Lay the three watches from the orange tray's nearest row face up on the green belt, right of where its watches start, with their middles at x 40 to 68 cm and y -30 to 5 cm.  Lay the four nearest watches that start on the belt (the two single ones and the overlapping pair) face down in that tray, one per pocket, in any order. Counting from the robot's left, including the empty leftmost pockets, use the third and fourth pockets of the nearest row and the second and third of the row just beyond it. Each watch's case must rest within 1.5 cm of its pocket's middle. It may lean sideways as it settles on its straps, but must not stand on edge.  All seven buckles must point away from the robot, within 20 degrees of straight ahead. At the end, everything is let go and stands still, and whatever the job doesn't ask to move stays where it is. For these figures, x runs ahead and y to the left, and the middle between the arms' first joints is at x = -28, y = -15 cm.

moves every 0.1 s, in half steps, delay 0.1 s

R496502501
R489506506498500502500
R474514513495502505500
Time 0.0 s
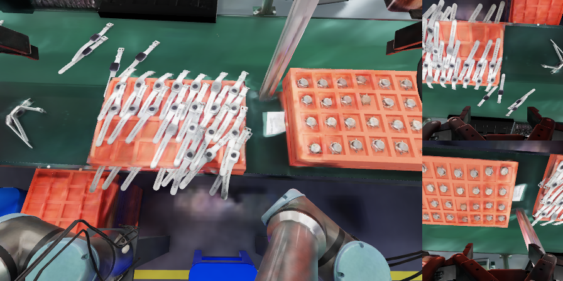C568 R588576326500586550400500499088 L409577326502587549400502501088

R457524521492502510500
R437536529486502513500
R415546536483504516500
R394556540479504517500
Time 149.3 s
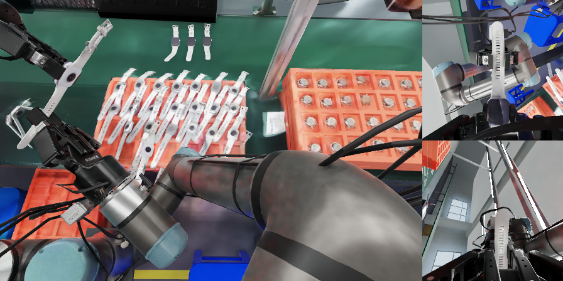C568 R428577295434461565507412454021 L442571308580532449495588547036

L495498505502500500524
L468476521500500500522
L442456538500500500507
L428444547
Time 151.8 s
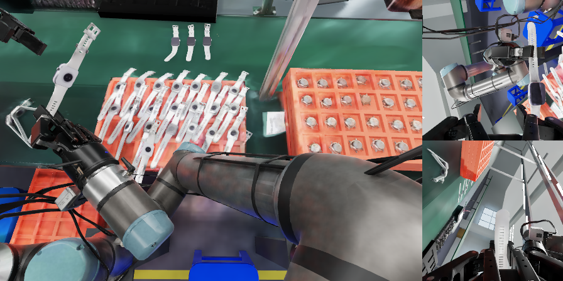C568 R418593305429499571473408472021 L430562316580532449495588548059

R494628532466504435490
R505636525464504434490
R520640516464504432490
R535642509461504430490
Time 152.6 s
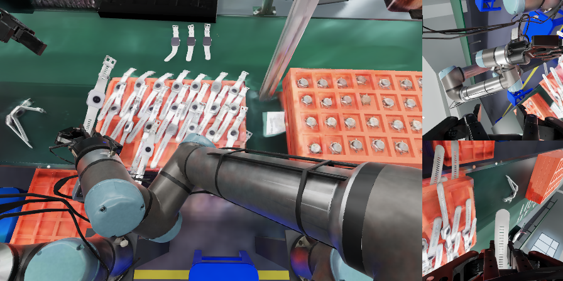C568 R423625308447556564426432499021 L430562316580532449495588548059

R599622465462502432490
R606612458462502434490
R613602452463502438490
R616590450465502440490
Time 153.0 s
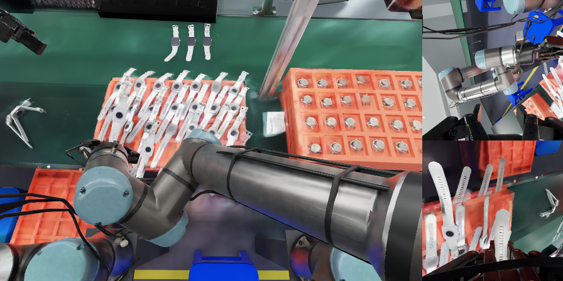C568 R434640304467578553411456509021 L430562316580532449495588548059

R615580446466500444490
R614568446469500447490
R608556447472500453490
R600546449473500459490
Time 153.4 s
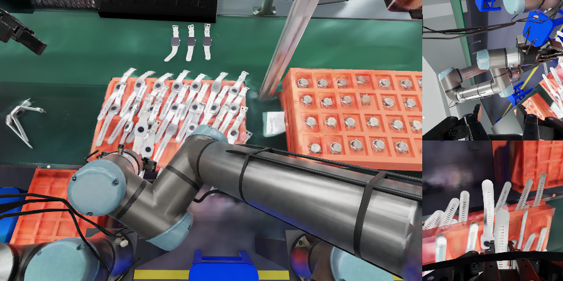C568 R448649297486590542403479514021 L430562316580532449495588548059

R591536455476500464490
R578528460479500469490
R563520467485500475490
R546514476488500482490
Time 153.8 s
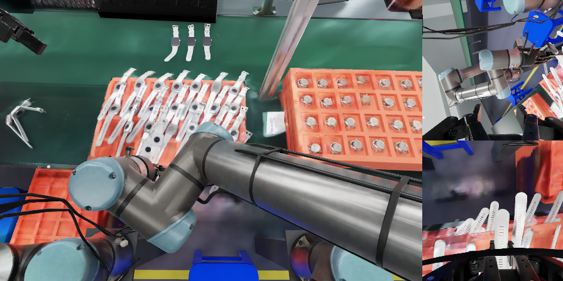C568 R458653292500594533401495515021 L430562316580532449495588548059

R529508484494500489490
R519504492496500493490
R509502496
R506502499
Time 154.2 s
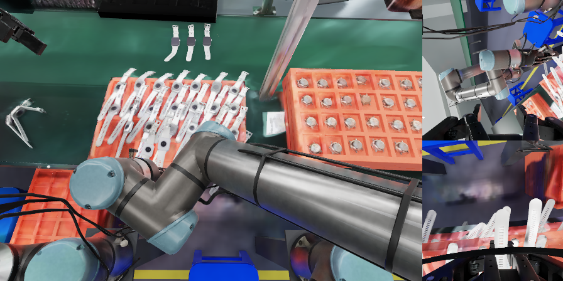C568 R461654290504595531401500515021 L430562316580532449495588548059

hold
hold
R500518500494500501490
R500548500482500504490
R500564498476500505490
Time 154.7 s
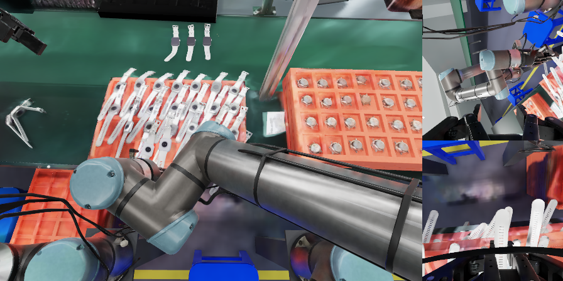C568 R462655290505595529401500515021 L430562316580532449495588548059

R500558498478500504490
R500542498484500503490
R500526498490500502490
R500514500
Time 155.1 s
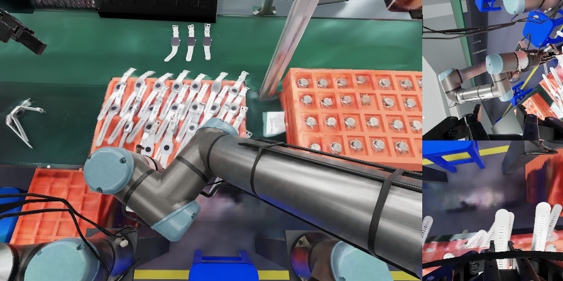C568 R462661290503598521401500515021 L430562316580532449495588548059

R500508500
R500504500
hold
hold
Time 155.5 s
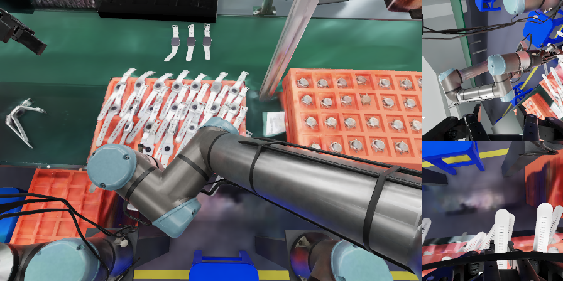C568 R462662290503598520401500515021 L430562316580532449495588548059

hold
R500498500502500500514
R500498500502500500507
R500496500502500500507
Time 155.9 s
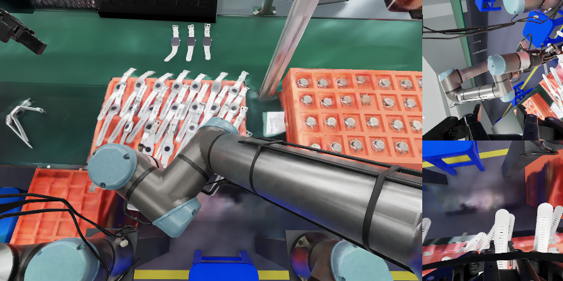C568 R462662290503598520401500515023 L430562316580532449495588548059

R500492498500500500507
R501460494
R500428488
R499406486
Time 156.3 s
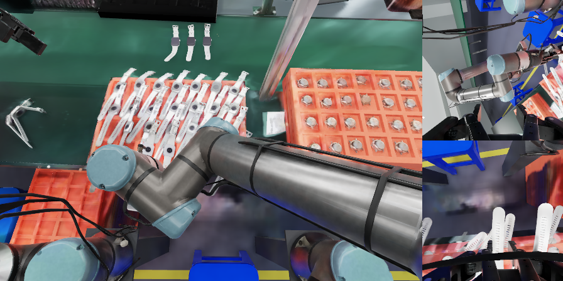C568 R462659289503598520401500515028 L430562316580532449495588548059

R498396482
R499418486
R498444490
R499468494
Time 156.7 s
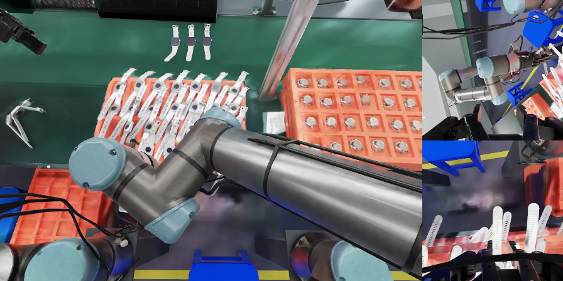C568 R462649288503598520401500515028 L430562316580532449495588548059

R500484498
R500492498
R498494500
hold
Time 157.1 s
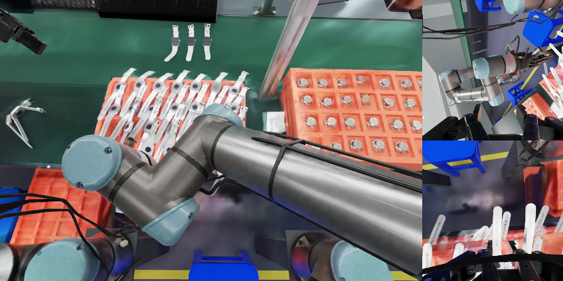C568 R462648288503598520401500515028 L430562316580532449495588548059

hold
hold
hold
hold
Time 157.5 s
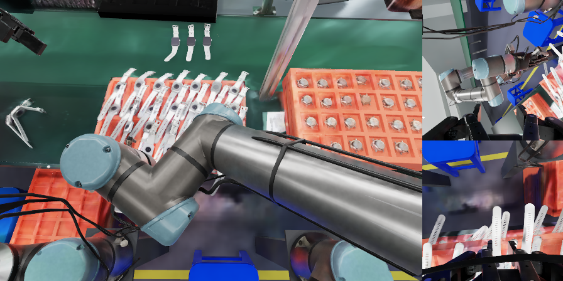C568 R462647288503598520401500515028 L430562316580532449495588548059

hold
hold
hold
hold
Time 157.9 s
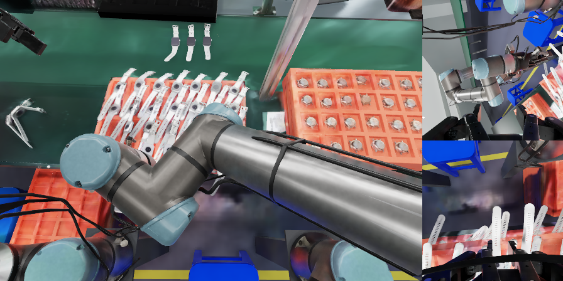C568 R462647288503598520401500515028 L430562316580532449495588548059

hold
hold
hold
hold
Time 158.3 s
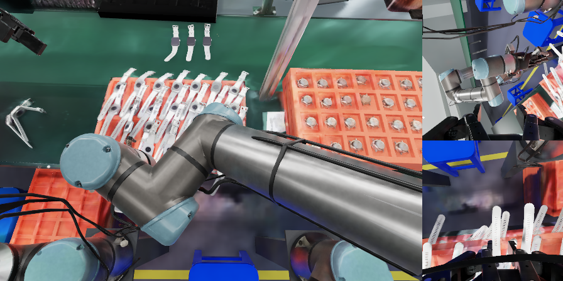C568 R461647288503598520401500515028 L430562316580532449495588548059

hold
hold
hold
hold
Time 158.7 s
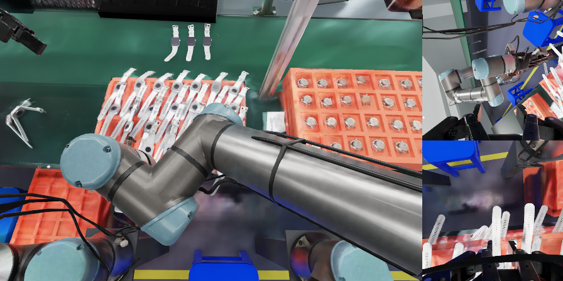C568 R462647288503598520401500515028 L430562316580532449495588548059

done
